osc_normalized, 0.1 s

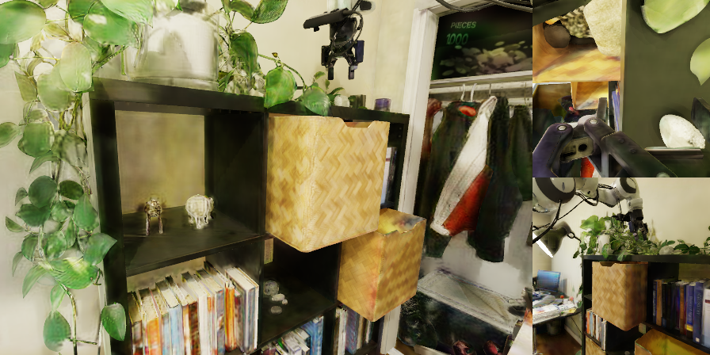R 629 -19 808, 9 -20 -98, 99 -3 10, 77. Camera 78 695 646, 77 -61 -18, -61 -79 3

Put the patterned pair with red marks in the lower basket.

[-0.044, 0.064, -0.008, 0.022, -0.016, -0.114, -0.73]
